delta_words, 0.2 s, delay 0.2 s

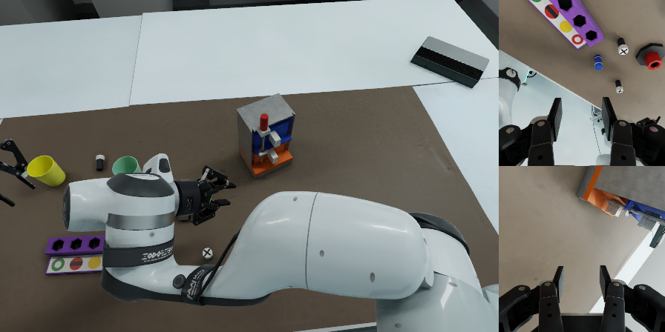R -55 621 290, 64 67 38, 32 -68 66, 43. L -475 517 244, 42 86 -29, 57 0 82, 44. Camera 810, 0 86 51, 100 0 0

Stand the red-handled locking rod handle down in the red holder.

R right 13 up 24 away 56 tipnear 15 ccw 12 tipright 33 close 1 L right 0 tipaway 0 close 1
